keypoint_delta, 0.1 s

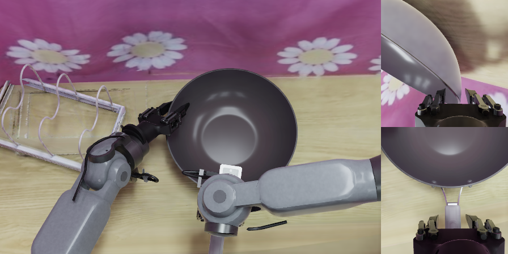R 66 1239 205, 1 100 7, 99 0 -14, 56. L -26 1256 486, 56 48 68, -82 46 35, 41. Camera 1334, 0 95 32, 100 0 0

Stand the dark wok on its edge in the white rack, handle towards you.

R500502499542501494459501506 L500500502534482486467519515
